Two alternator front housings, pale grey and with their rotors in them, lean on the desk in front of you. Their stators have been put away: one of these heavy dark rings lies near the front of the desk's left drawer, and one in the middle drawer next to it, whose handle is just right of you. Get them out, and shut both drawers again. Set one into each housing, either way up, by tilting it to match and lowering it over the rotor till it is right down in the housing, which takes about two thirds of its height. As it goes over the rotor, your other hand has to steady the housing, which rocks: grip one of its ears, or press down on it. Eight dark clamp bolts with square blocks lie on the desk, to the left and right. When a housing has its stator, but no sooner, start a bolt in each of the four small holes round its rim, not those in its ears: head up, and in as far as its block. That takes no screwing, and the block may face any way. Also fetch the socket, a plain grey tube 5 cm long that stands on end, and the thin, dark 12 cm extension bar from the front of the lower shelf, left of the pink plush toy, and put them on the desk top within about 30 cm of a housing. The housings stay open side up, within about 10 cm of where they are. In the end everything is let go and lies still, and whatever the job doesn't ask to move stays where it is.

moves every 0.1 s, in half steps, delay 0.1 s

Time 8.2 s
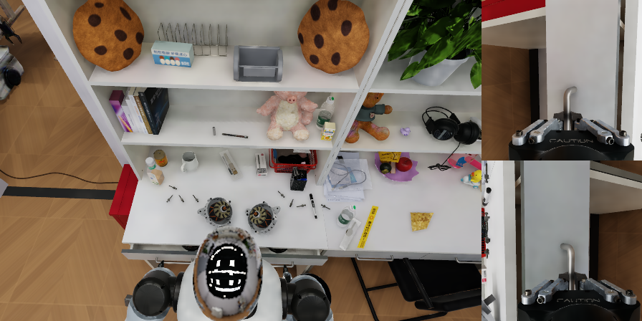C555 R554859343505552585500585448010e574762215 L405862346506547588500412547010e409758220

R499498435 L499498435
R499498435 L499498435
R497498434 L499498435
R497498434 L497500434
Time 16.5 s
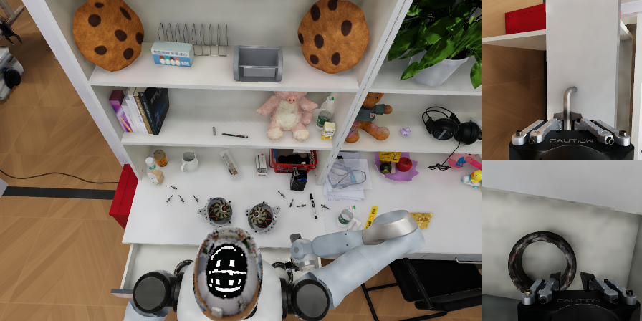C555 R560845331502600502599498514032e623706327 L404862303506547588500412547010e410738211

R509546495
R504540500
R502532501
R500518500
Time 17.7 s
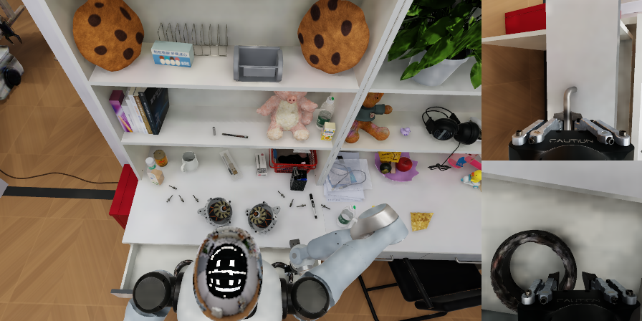C555 R561860330502600502599498514035e617714336 L404862303506547588500412547010e410738211

Re488494516
hold
hold
hold
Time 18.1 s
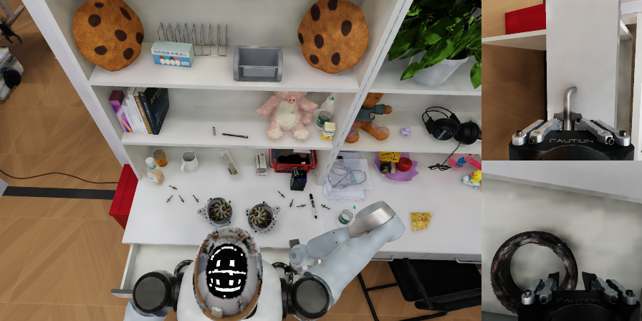C555 R561860331502600502599498514035e616714338 L404862303506547588500412547010e410738211

hold
R501500498500500500464
R501500498500500500464
R500500500500500500476
R498500499500500500485
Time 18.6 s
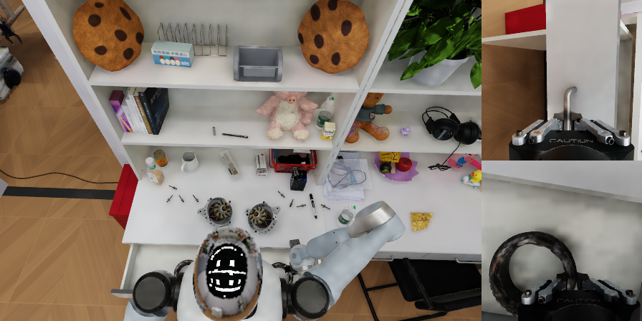C555 R561860331502600502599498514015e616713338 L404862303506547588500412547010e410738211

R498500499500500500485
R498498499500500500485
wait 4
R498492499 L499500502500500500523
R498484499 L499500502500500500523
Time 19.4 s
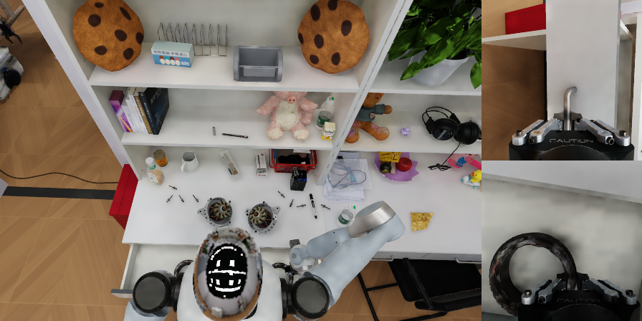C555 R561860331502600502599497514015e616713338 L404862303506546588500412547011e410738211

R498474499 L502500501500500500519
R497466501 L507502499499500497505
R495450502 L506478478
R495436502e517448470 L503454457
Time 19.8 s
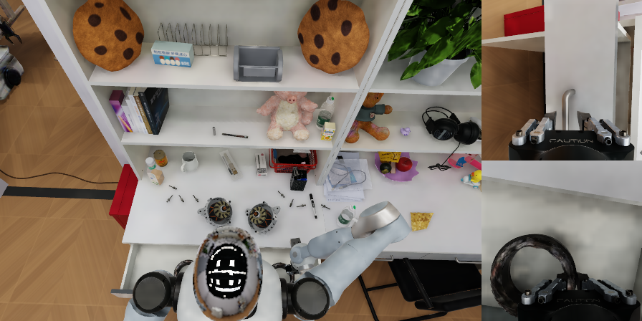C555 R562855330503600502599497514015e618709336 L403861302505546589500411546032e410736211

R491430505 L503420470501504503500
R492428507 L509396500502506505500
R485432513503498504490 L530408526505516512500
R475434519502498505490 L545436535508524520500
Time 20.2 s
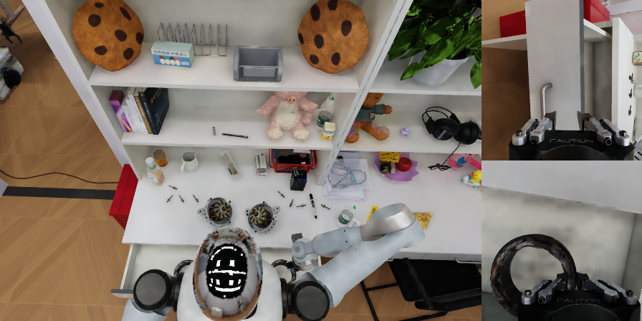C555 R561841331503600501599497514015e621699329 L405845298507546588505411546032e410722208

R464440527504496506490 L552460539509528522500
R458446535505496507490 L553472537508528524500
R454450540505496507490 L553476537508530524500
R453452541505494507490 L555478538509530522500
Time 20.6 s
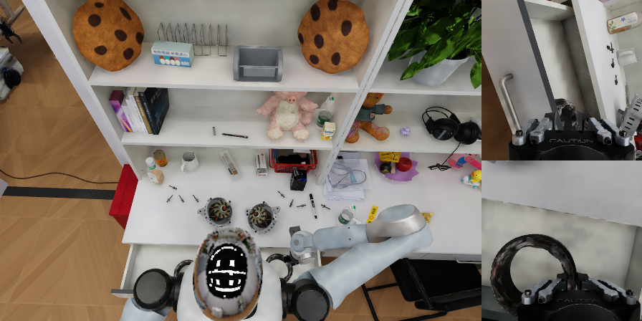C555 R555830334499600502599501516015e621692325 L415836306518543588529412537032e408718209

R450454542507494508490e496484498 L553478537509528522500e494504504
R450452542506494510490e496486498 L555478538509528522500e495504502
R450452542505494509490 L550478543510528525500
R451452545507494508490 L551478545510530525500
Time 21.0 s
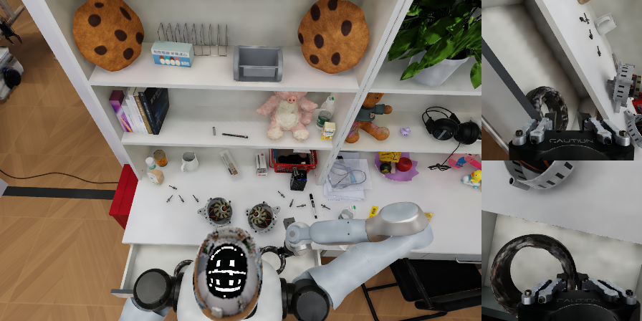C555 R547821341494600504598505520015e620688326 L426832313529542586552418523032e405718210

R451452545507494508490 L555478547509530522500
R452452543507496508490 L555480547509528522500
R451452545507496508490 L555482551511528523500
R452450548507494508490 L554482553509528522500
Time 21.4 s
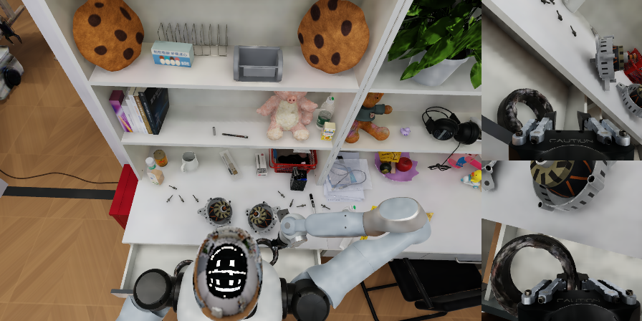C555 R538813347489599506597509523015e617683327 L437829322539544581569428505032e400720213

R452450548506494510490 L553484555509528522500
R452450548506496510490 L555486556510528520500e480538519
R451450550507496508490 L551488559510528520500e479546521
R450452551507496508490 L549490560508526520500
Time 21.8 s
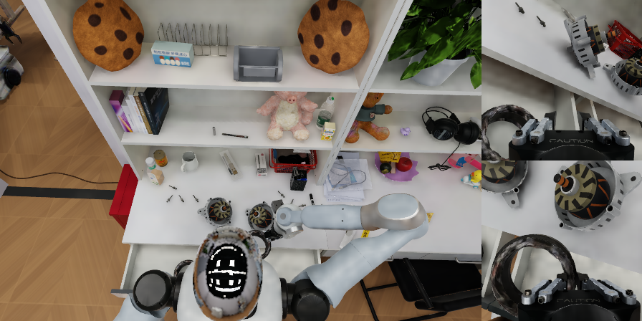C555 R529804353484598508595513527015e614679329 L448827333548547574580441485032e395727217

R450456556506494510490 L548492561508524520500
R450460560508494511490 L548494561509524518500
R450468565509496513490 L548494561509524518500
R450474567509494513490 L546496560508524520500
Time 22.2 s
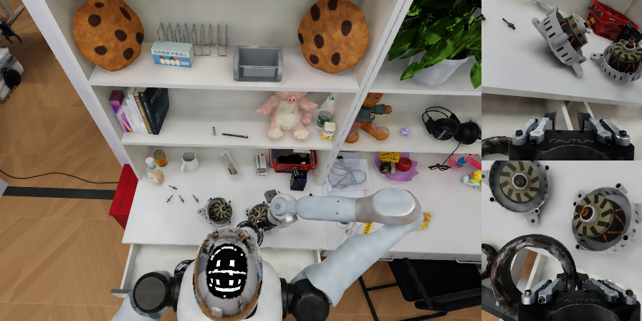C555 R521797362478597510593518532015e610676332 L458826345553551567583455468032e389738225

R455484569507492512490 L546496560509524518500
R456488572508494515490 L545496562509524518500
R459496574508494515490 L543498561506522519500
R459502574508494515490e476508531 L545496562509522518500
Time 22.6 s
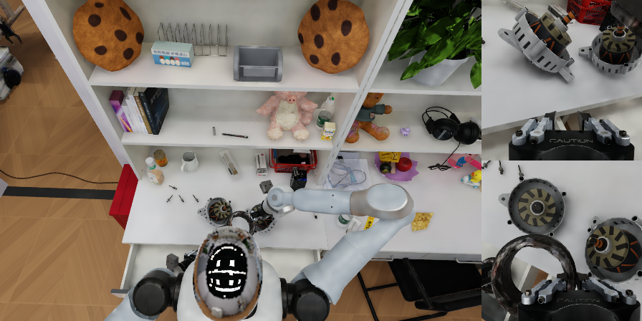C555 R513796373470595512589524538015e607678337 L467827357557556560582469452032e384751237

R462508573508494515490e473508533 L546496560509524518500
R468512574507494512490 L542502559506524519500
R483508548505498509490 L524500536505514512500
R481502544505498509490 L522500533505512509500
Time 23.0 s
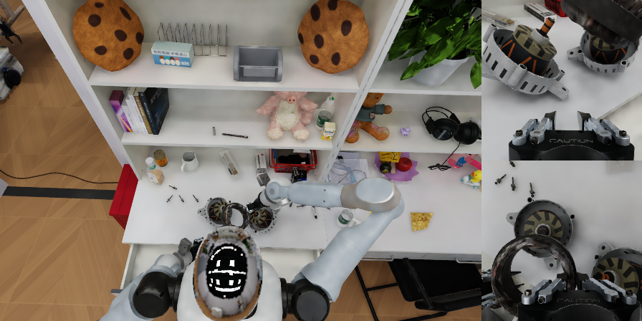C555 R508800384462591513585529544015e603681343 L476826368558560554576482438032e382764252

R473500547505496512490e480502519 L524506532503514513500
R474500554506496510490e474496521 L524500541505514512500e486524573
R486496538505500507490 L514502520504508506500e481506553
R489496532504500506490 L510504516501506507500
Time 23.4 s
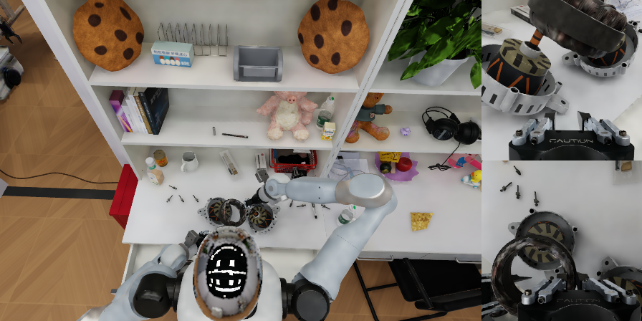C555 R504802390457589514582532547015e599682347 L481827374559563551572489431032e381769263

R485496531503498508490e484496510 L514504516501508507500
R484494532505498507490e481490511 L514498520504508506500
R489492530506500505490 L511502514502506505500e488500539
R489492528505500504490 L510502512e484494541
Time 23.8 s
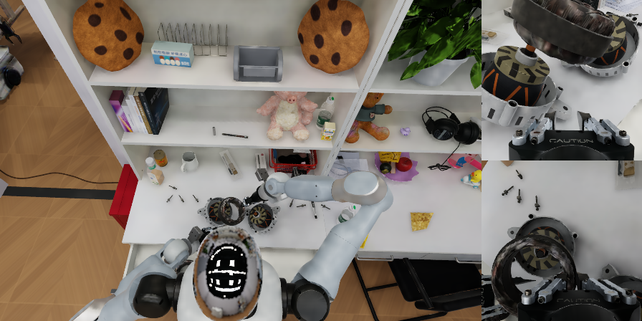C555 R503804393454588514580534549015e597683349 L483827377558565549569493428032e379771270

R487492527504500506490 L507504512502504505500
R485490526504500506490 L508504511502506505500
R484490528504500506490e483490507 L507502512501506503500
R484486523504500506490e481484506 L505502509e489492528
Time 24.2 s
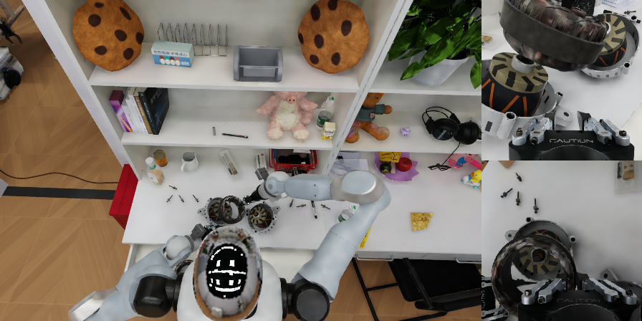C555 R502805396453587514579535550015e596683350 L485827379558566547566496425032e378771276

R491486518 L500502504e489490522
R495486515
R492484516
R490484515
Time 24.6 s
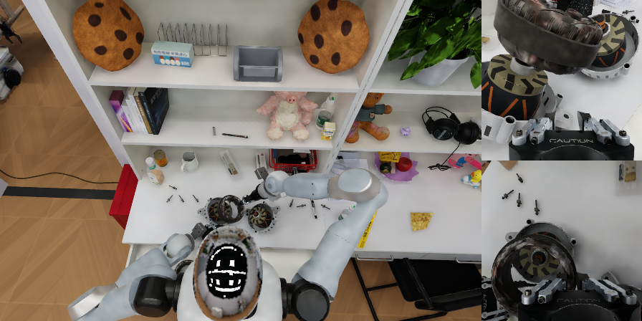C555 R502805396453587514579535550015e594682351 L486827380558566547565496424032e377770279

R490484515
R494488513
R495490506
R496494503
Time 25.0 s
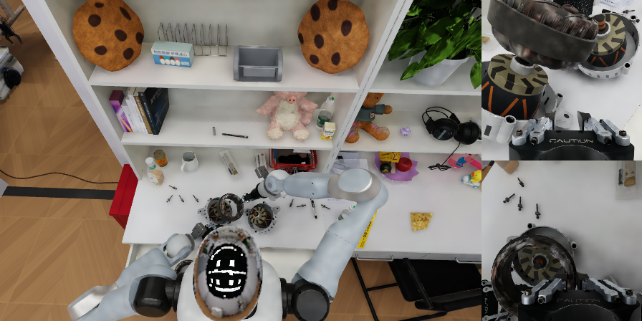C555 R501804398452586515579535550015e594682351 L486827380558566547565496424032e377770279

R496496503
R497498501
hold
hold
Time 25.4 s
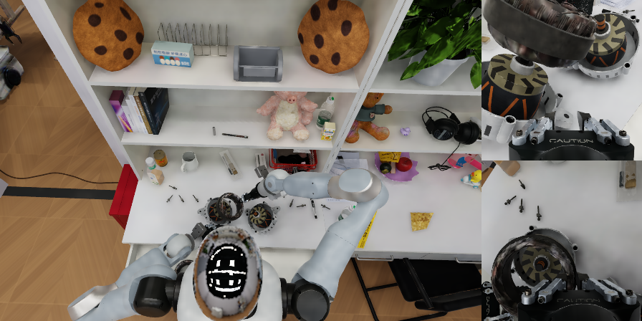C555 R501803398451586515579536550015e594682350 L486827380558566547565496424032e377770279

hold
L504504502499500502468
L507510504499500502468
L511508501501500498480
L512510499e494496517
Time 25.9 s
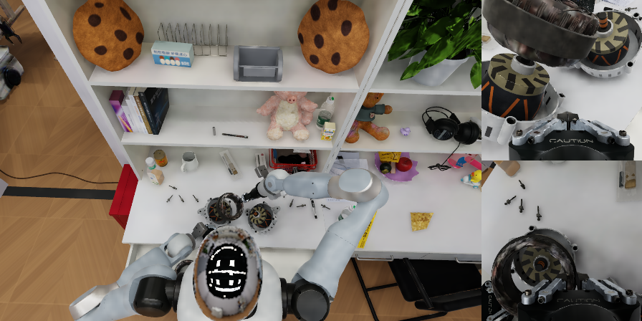C555 R501803398451586515579536550015e594682350 L486828381557567547566497425001e377771281

L513512497e493494523
L510510498
L508512497
L505512498
